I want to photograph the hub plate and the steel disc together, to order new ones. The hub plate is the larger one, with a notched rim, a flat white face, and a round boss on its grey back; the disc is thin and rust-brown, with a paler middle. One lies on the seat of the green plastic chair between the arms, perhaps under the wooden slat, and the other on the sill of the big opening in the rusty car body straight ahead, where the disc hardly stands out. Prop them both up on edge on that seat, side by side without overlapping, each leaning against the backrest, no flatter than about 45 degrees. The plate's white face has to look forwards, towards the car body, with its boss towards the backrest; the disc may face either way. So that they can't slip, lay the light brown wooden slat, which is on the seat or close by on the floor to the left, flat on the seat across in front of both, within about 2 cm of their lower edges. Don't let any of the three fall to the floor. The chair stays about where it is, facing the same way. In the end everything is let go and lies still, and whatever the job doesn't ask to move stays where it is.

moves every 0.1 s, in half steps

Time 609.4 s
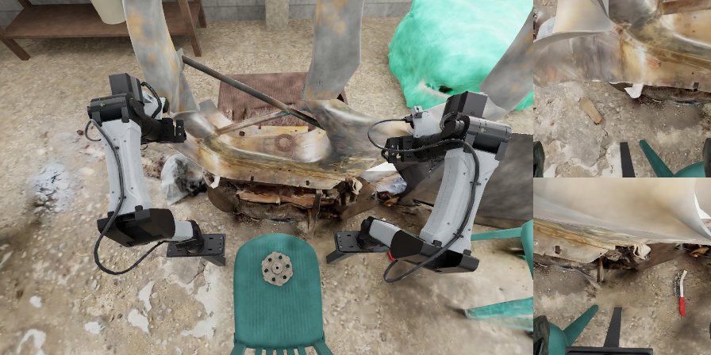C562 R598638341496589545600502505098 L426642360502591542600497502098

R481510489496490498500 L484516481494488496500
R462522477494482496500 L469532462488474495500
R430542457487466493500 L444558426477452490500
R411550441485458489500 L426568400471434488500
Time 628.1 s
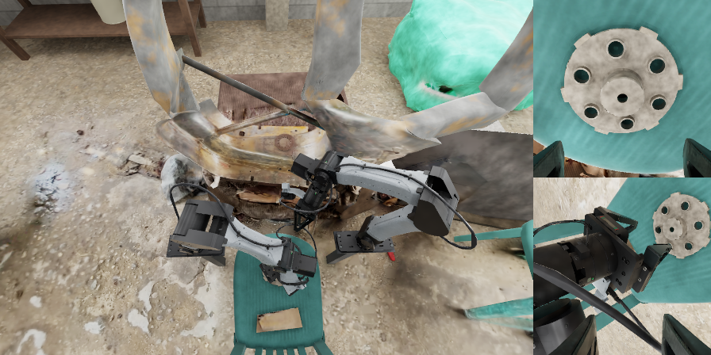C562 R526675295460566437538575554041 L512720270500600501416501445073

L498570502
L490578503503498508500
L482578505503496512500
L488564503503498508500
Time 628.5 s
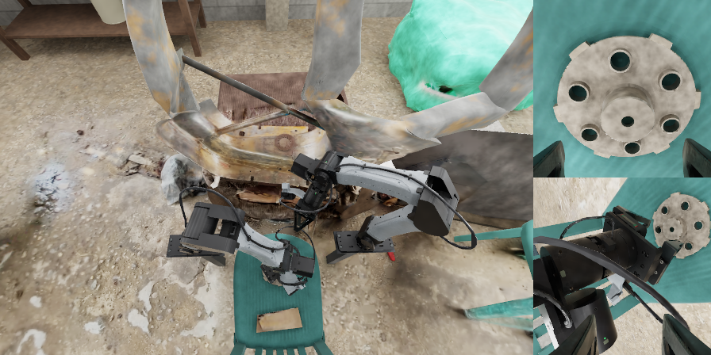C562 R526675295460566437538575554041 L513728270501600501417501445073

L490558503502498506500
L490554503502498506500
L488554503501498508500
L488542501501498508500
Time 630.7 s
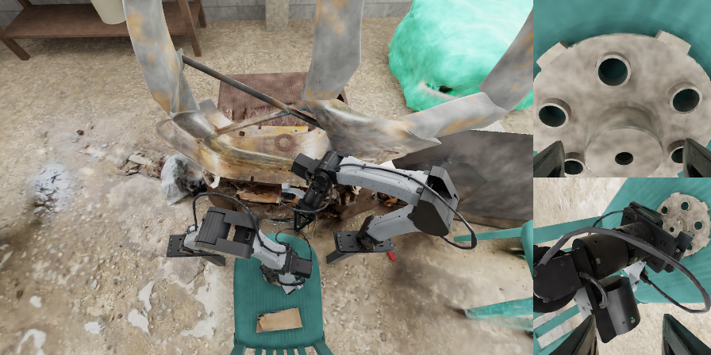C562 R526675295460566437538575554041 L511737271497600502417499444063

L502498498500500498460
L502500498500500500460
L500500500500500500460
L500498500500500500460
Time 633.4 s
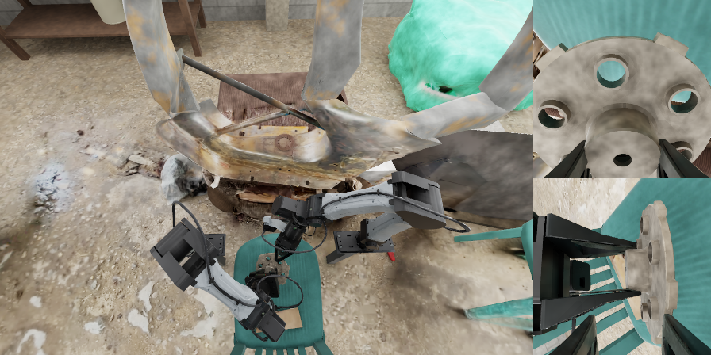C562 R511696275457565437534576556041 L505712267531577556407536502042

R498542476499504486500 L520466500503502486490
R505534488501504488500 L523468506507504485490
R508528495503504490500 L527468512511502483490
R508526497503502492500 L527470510511502485490
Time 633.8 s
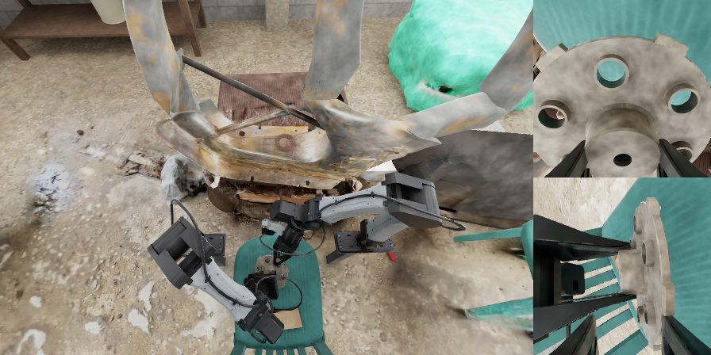C562 R510698272458564436537576553040 L504711265530579553406535501042

R508526497503502492500 L527472512511502485490
R508528497505500492500 L525472512511502485490
R508528499506500494500 L525474512511502485490
R508528499506500494500 L525474512511502485490
R508528499506500494500 L525474512511502485490
R508528499506500494500 L523476512511502485490
R508528499506500494500 L523476514513502485490
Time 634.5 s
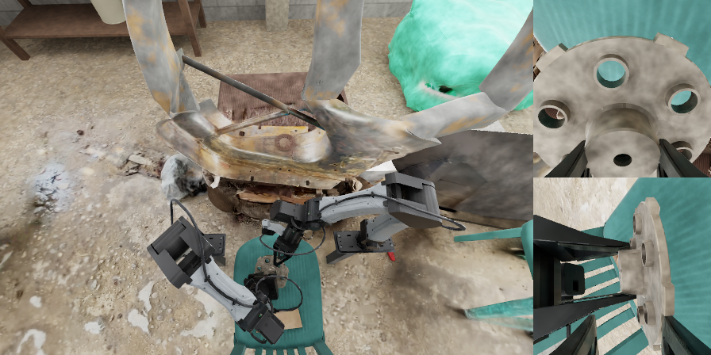C562 R510698272458564435537577552040 L504711265530579553406535501042

R508528499507500493500 L523476514513502485490
R508528499507502493500 L523476514513502485490
R508528499507500493500 L523476514513502485490
R508528499506500494500 L523476514513502485490
R506528500506500494500 L523476514513502485490
R508528499506500494500 L523476514513502485490
R506528500507500493500 L521476514513502485490
R513522507507500493500 L521476514513502485490
R517514515507500493500 L521476514513502485490
R524500528506500494500 L521478514513502487490
R527492540508500495500 L515484513511502491490
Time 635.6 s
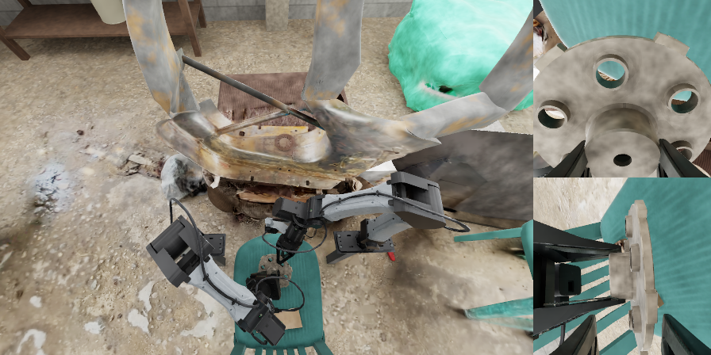C562 R513697273460565435540576552040 L507708265536576555409540503042

R515492533508498501500 L503498510506500498490
R494480523509496511500 L474536498495500516490
R485484507507494513500 L461554493490500525490
R482492501505496510500 L459554493490500527490
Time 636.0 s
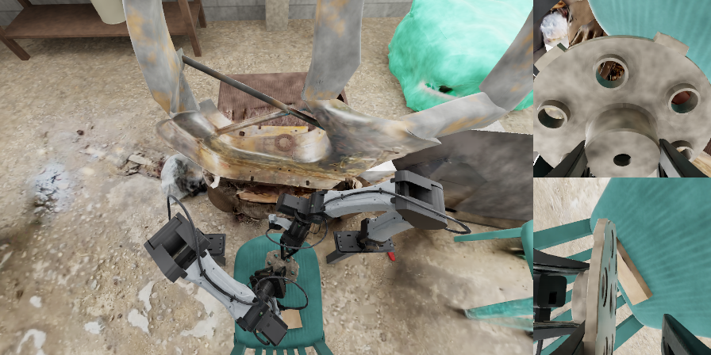C562 R516697277462567437542574553040 L512701268544567560414550507042

R475502492505498510500 L463552491490498525490
R472512482505498508500 L469544490490498521490
R478526476 L475536490489498517490
R488538471499500492500 L481524489491498513490
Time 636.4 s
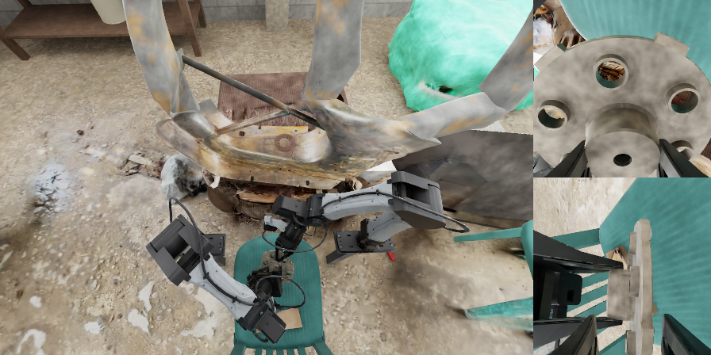C562 R511697275457565437535576555040 L509706268539571559410544506042

R498536480499502490500 L489514491493498509490
R507528487499502490500 L495508492494500504490
R509522493501502492500 L500502494
R508518495501500492500
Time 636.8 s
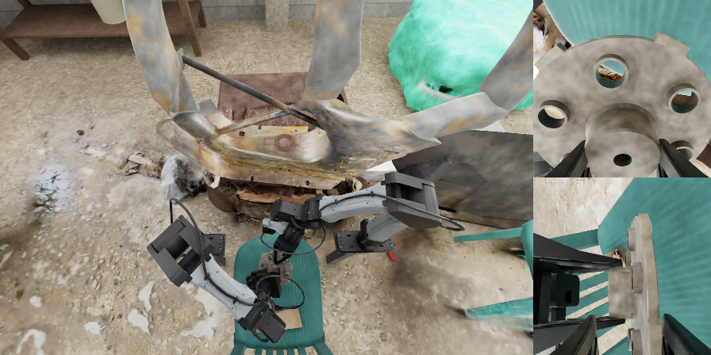C562 R510699273458566437537575554040 L507708267536574557409541504042

R508518495502500494500
R508516495502500494500
R506514496
R504510498
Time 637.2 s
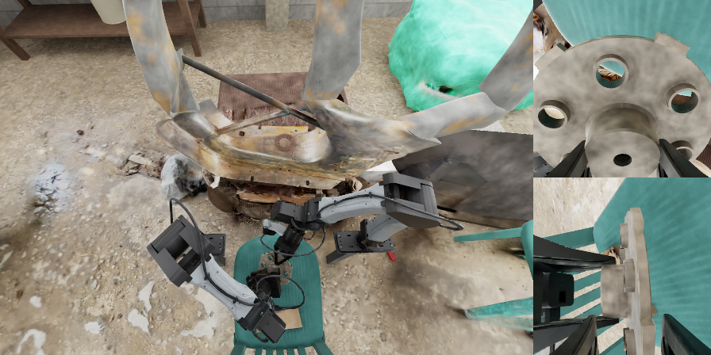C562 R511701273460567438539574555040 L507708267536574557409541504042

R502506500
hold
hold
hold
hold
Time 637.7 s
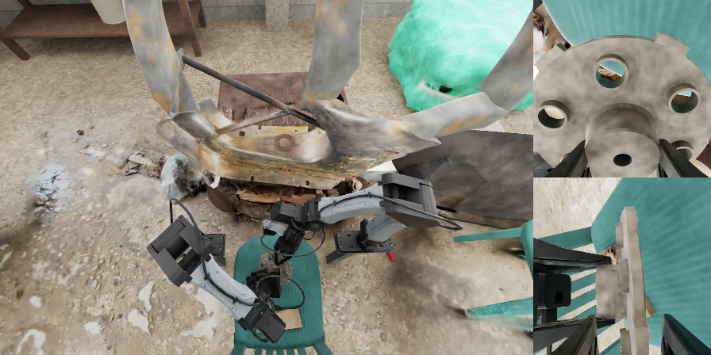C562 R511701273460567438539574555040 L507708267536574557409541504042

R502502498500500500460
R504504498500500500460
R504504498500500500486
R502502498500500500495
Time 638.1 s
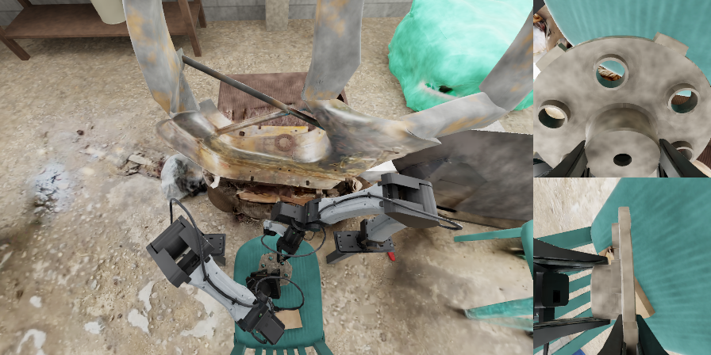C562 R511702273460567438539574555006 L507707267537574557409541505042

R502502500500500500495
R502502500500500498495
hold
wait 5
L502498502500498500540
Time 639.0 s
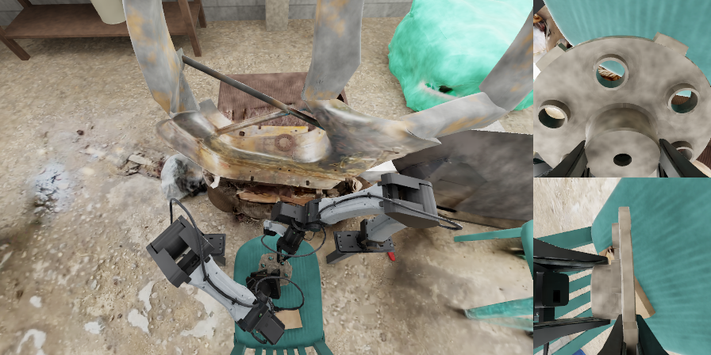C562 R512702273460567438539574554006 L507707267537574557409541505045

L502498502500498500540
L502498500500498498540
R492484497497498508496 L497500492498500498520
R492482495495498508496 L497502490496500500514
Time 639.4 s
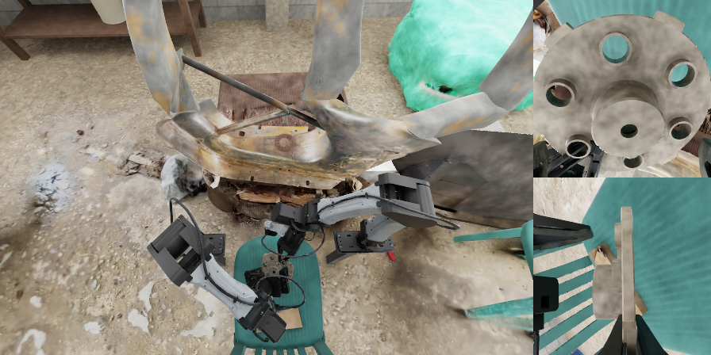C562 R512704273462570440543571556005 L508707268537573558409542505095

R492482495495498508496 L497502490496500500505
R496484494494498506496 L497502492
R498486494496498506496 L497502492
R498488496 L498502494
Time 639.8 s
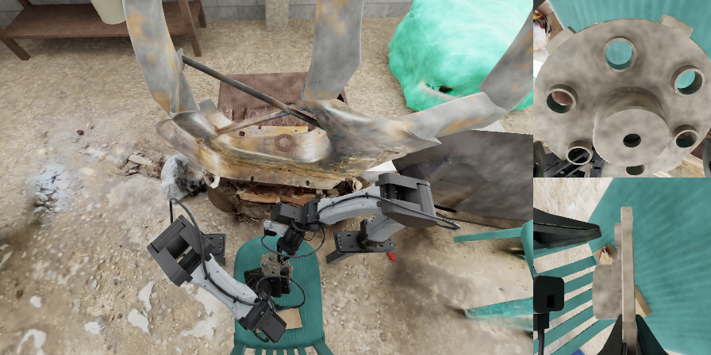C562 R512703273460568438540573555005 L508707268537573558409542505097

R498490498 L493494487
R500496498 L489484483
L481464469
L477450460496498496500
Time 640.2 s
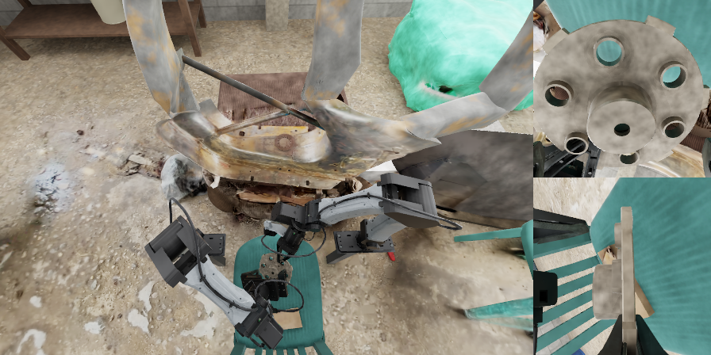C562 R512702272460567438539574555005 L505703265536573558408539506097

R508500501502498498496 L473450460486490495500
R516500501504496498496 L469458468478482496500
R538498503510490495496 L463478491466472501500
R556498503516484495496 L460492501456464504500
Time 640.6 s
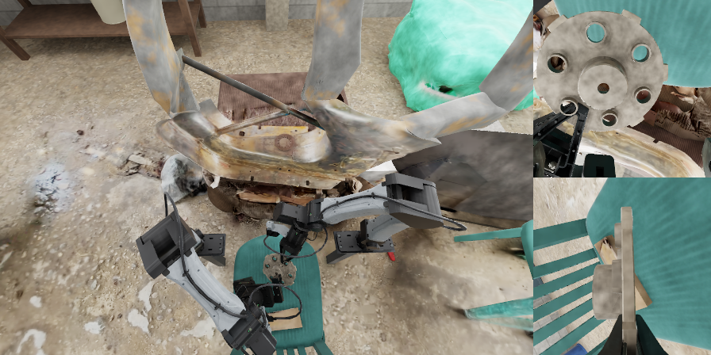C562 R516701272464569437541572556005 L501695260533579552409542495097

R567500507520480494496 L451502514449458510500
R567504511524478496496 L442514529447454516500
R567506513526478496496 L436522531445452518500
R569508514528478496496 L436524527443454521500
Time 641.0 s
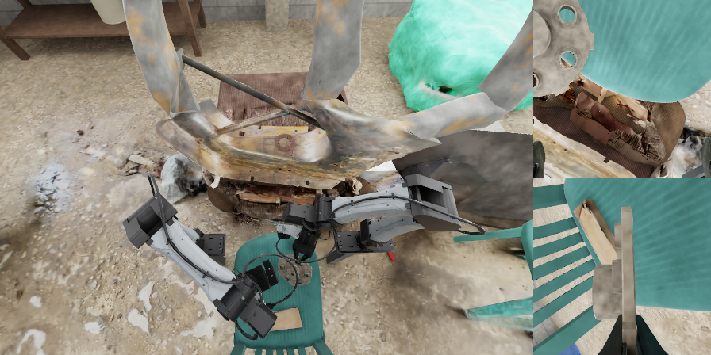C562 R528700271474575439540565564005 L494693264521592533413533463097

R563508511526480498496 L438524525443454519500
R557510507524480496496 L440522525445454518500
R548510496520482496496 L444522533451452518500
R541512489518486495496 L451522538455448516500
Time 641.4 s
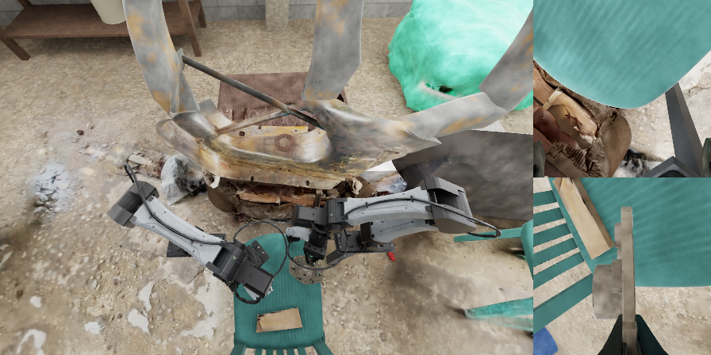C562 R537699270480580444533560573005 L487693270511599511427516434097

R534510477514490495496 L460520549463444513500
R528510470511496493496 L464518557469442511500
R521510460509500491496 L472518571479440508500
R512510455509504491496 L472518580485438509500
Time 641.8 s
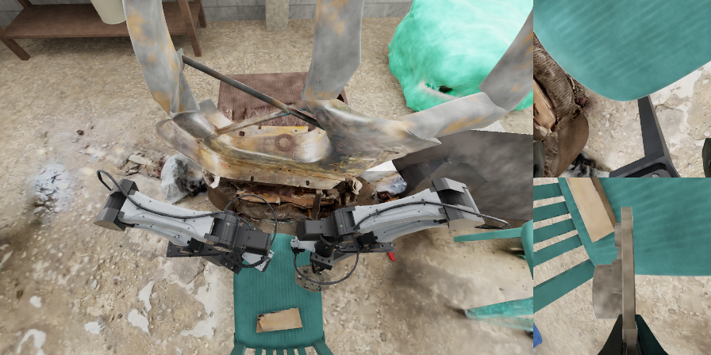C562 R541699262484582445527558577005 L484693282510600500454505411097

R504510450513504489496 L477518590491434509500
R498512448517504487496 L479518594493432507500
R484514449523500484496 L484520596494434502500
R466510449527496486496 L488520595496434500500
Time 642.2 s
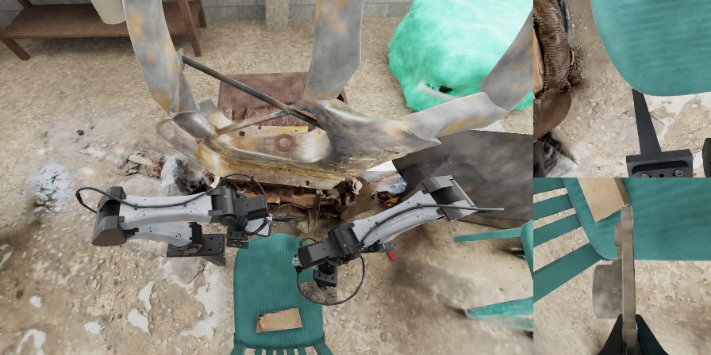C562 R545701253492585447526553581005 L484693297510599502488503401097

R439504435535486487496 L495520593498438494500
R427504422543476487496 L501522592499440490500
R419510410549468486496 L507526590501442486500
R416514404551462488496 L507530588503444484500
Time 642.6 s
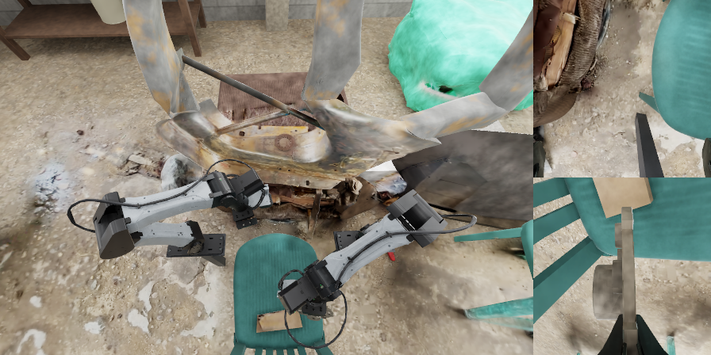C562 R537702236515593467517531594005 L488692317522597513528506404097

R416516408547460490496 L509534584503448482500
R417518412546458492496 L509538582504450480500
R431516439534466499496 L513542585504452480500
R445518460526472504496 L513546587502454480500
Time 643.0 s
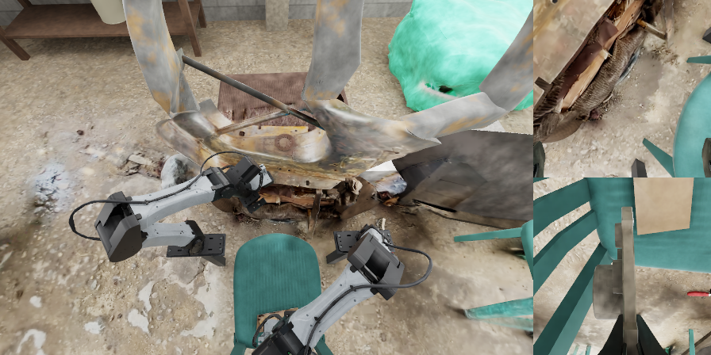C562 R528703220528595488501512599005 L495691335536589528553506415097

R465512491519482507496 L515552593501458484500
R472512502515488507496 L516556595501462486500
R481514512513492507496 L518560601499468490500
R483514513512492505496 L520558605499472492500
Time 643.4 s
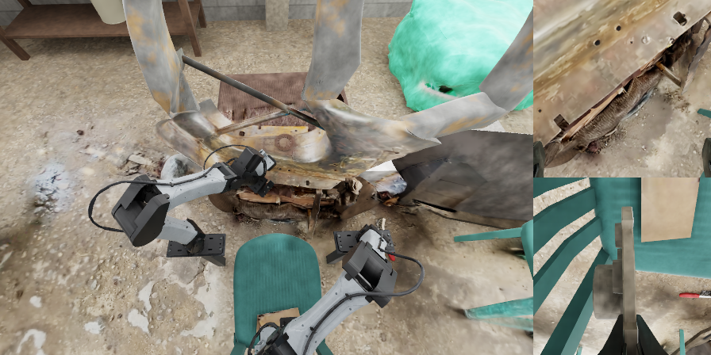C562 R526703218528596491497510599005 L501696353540582540569501428097

R485516513512494505496 L527552616499478492500
R487516511512494505496 L538540627503482492500
R489514511510494503496 L540540629504484494500
R493508509506496504496 L542544625502488494500
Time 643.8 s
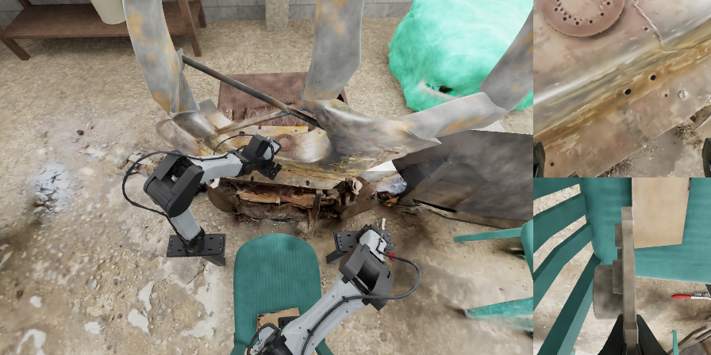C562 R525705220527596496495506600005 L508701374540578547576500435097

R494502504 L538546617502488494500
L535544612502490494500
L525540582500492496500
L515536559
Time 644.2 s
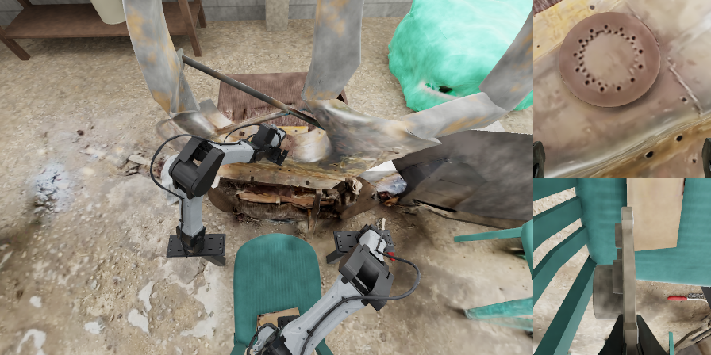C562 R524705220526596497494504600005 L515704391540575552580499440097

L502530530
L497528516
L495528508
L494530506
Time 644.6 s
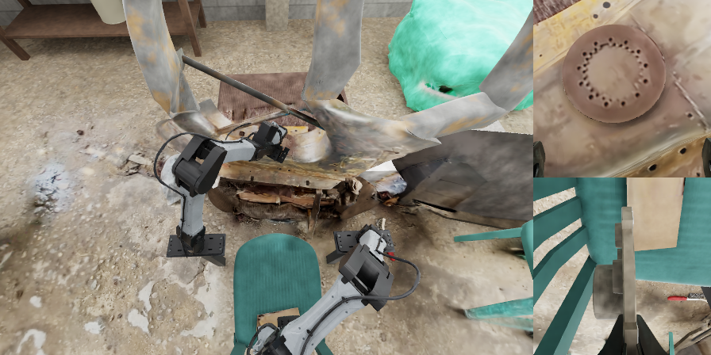C562 R524705220526596497494504600005 L516704393540575553580499440097

L494530506
L492532505
L492528503
L496514502
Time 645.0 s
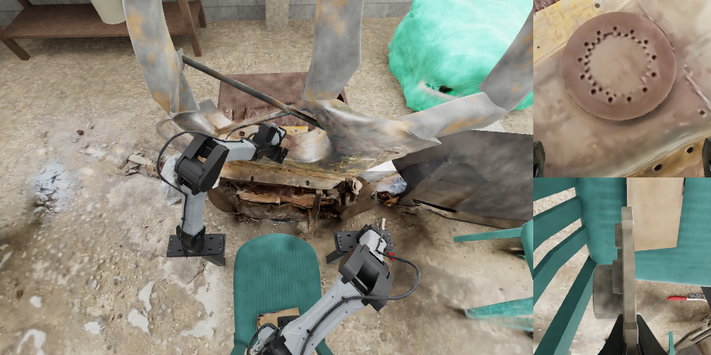C562 R524705220526596497494504600005 L515707394540576551580498441097

L500504500
hold
hold
R505502486 L507504509502500500500
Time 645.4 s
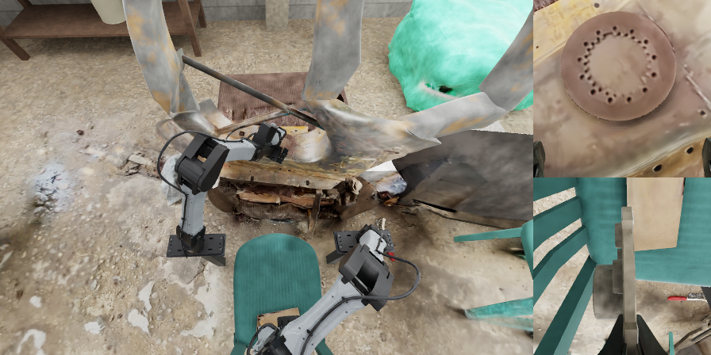C562 R524705220526596497494504600005 L515708394540576551580498440097

R508508475 L514506519
R510516475 L523506534504500498500
R511526481 L528502544
R507536493502504494496 L530500546
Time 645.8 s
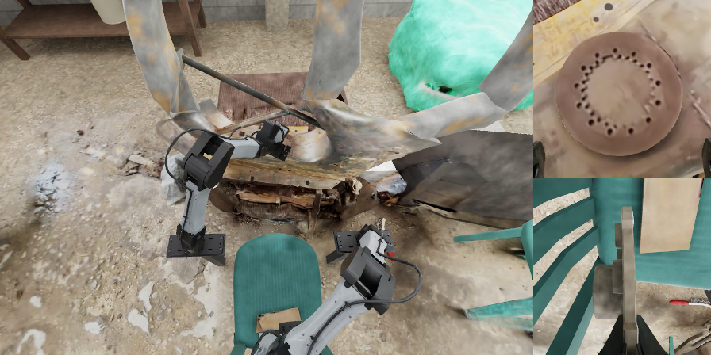C562 R525706217524597496492506599005 L519709400541575552580498440097

R506540502504504494496 L528500544504500500500
R508542505504504494496 L525500538
R513544509505504492496 L523504534
R517548513507504489496 L521502530
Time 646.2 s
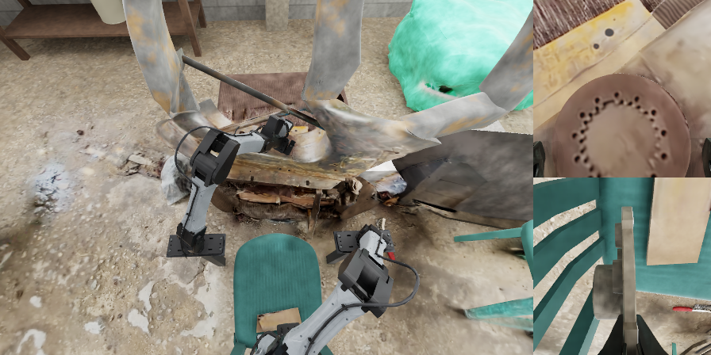C562 R523709215523597495492507599005 L524709406542574553580498440097

R519552515507504489496 L518502529
R519544515507504489496 L512506519
R521532516507504489496 L504516522
R519524515505504492496 L489528519
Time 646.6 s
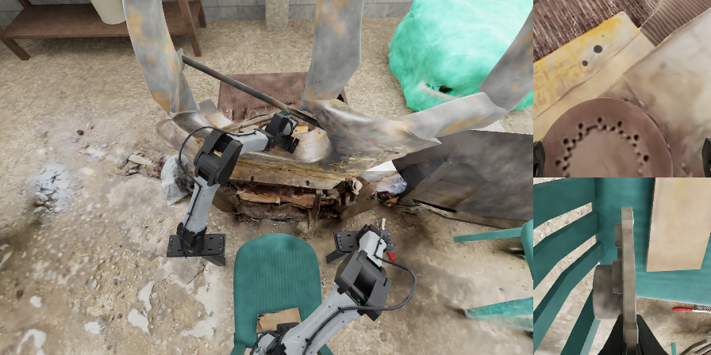C562 R523712215523597495492507599005 L529707407544573553579498439097

R519522515505504492496 L485536519496496504500
R519520515505504492496 L481536518496494504500
R517518513505504492496 L479538516494494504500
R513514509504504494496 L477538516494494506500
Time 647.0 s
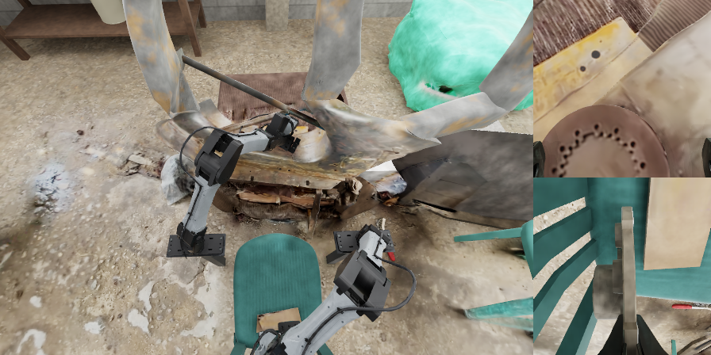C562 R525714216525597496492506600005 L530707408545571554579498438097

R508510505 L477538514494494506500
R506508506 L475538514494494506500
R502506502 L475538514494494506500
L477538514494494506500
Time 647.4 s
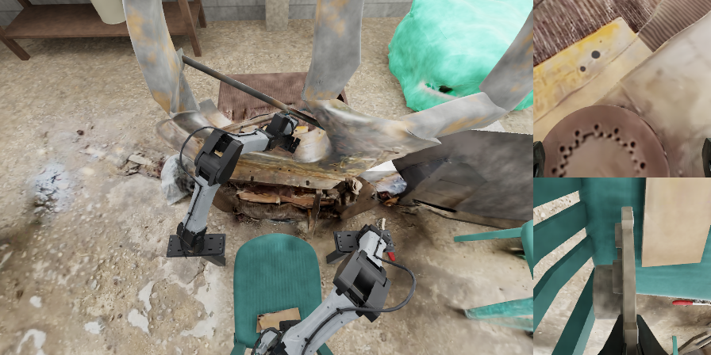C562 R526715217527596497494505600005 L530707408545571554579498438097

L477538514494494506500
L477538514494494506500
L477538514494494506500
L477538514494494506500
L477538514494494506500
L477536514494494506500
L500500500500500500500
hold
L498492500
L498492500
L492496503502492498500
L488498505504484498500
L482502505506476496500
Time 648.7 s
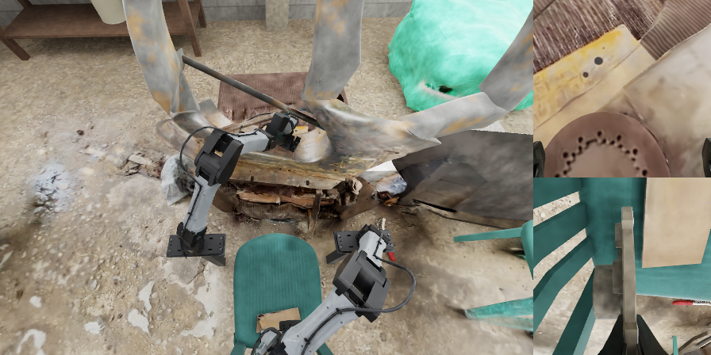C562 R526715217527596497494505600005 L530705410545569557580497441097

L476510500504472498500
L471520492502470500500
L473518490502470500500
L481518487502476500500
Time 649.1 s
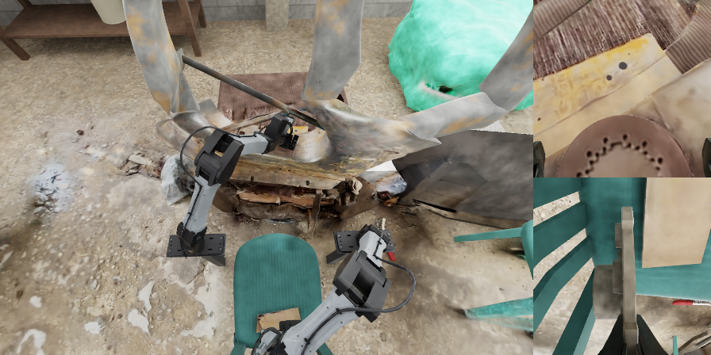C562 R526715217527596497494505600005 L526706412538566565588496452097

L485518485500482500500
L493520483498488502500
L499524482496494504500
L503524482
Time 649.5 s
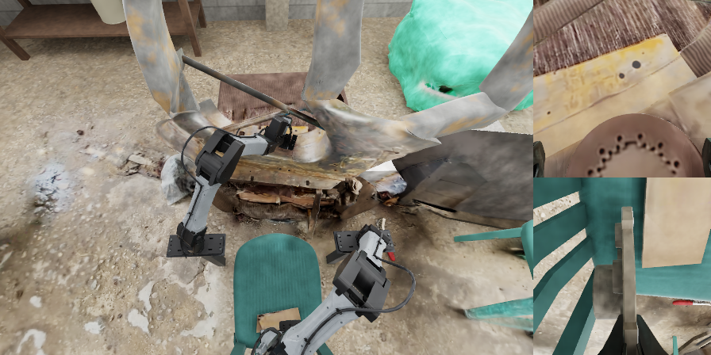C562 R526715217527596497494505600005 L524709413535566567590496457097

L505520482
L507510483
L507502483
L507502483
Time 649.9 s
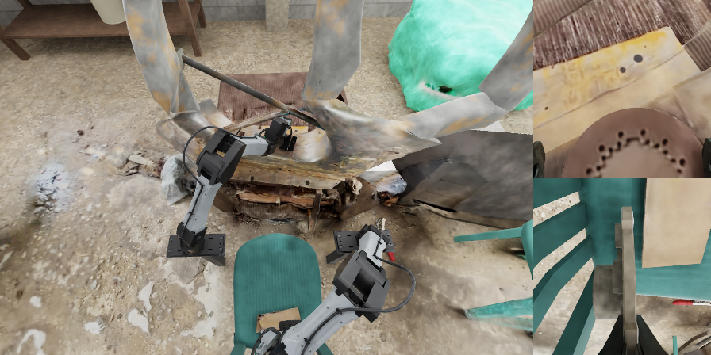C562 R526715217527596497494505600005 L524710413534566566590496457097

L507502483
L507502483
L507502483
L505502484
L501502488
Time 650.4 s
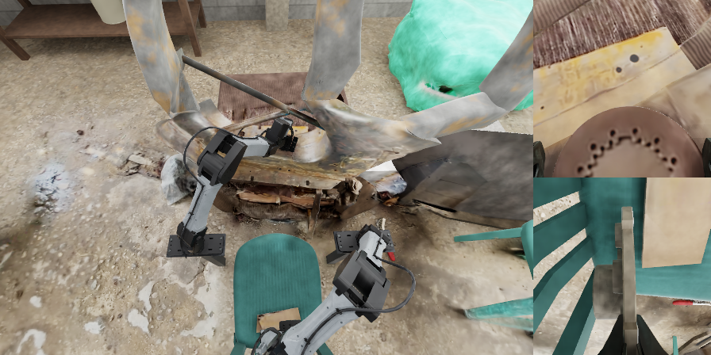C562 R526715217527596497494505600005 L525710412534566567590497458097

L497502490
L497502492
L497502492
L497502492
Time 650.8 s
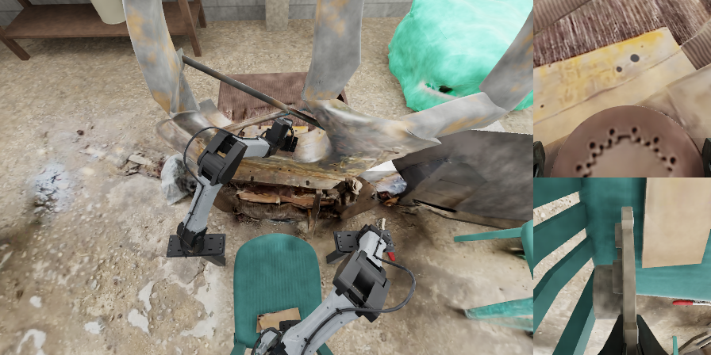C562 R526715217527596497494505600005 L525710412534566568591496458097

L497500492
L500500494
hold
hold
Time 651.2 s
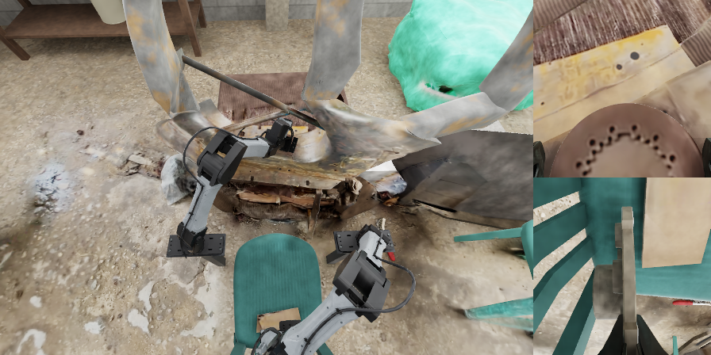C562 R526715217527596497494505600005 L525710412533566567591496458097

hold
hold
hold
L500492498
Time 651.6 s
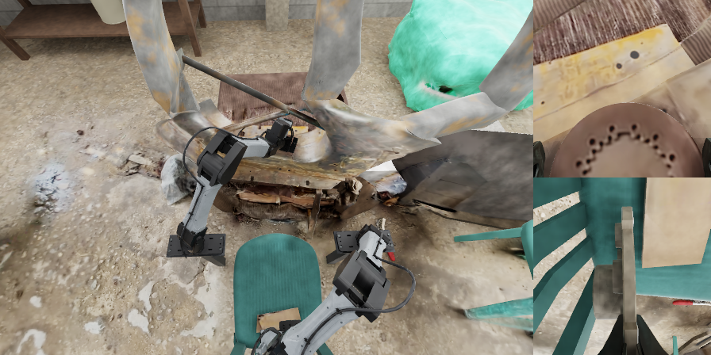C562 R526715217527596497494505600005 L525710411533566567591497458097

L502486496
L502490496
L504494498
L504498500
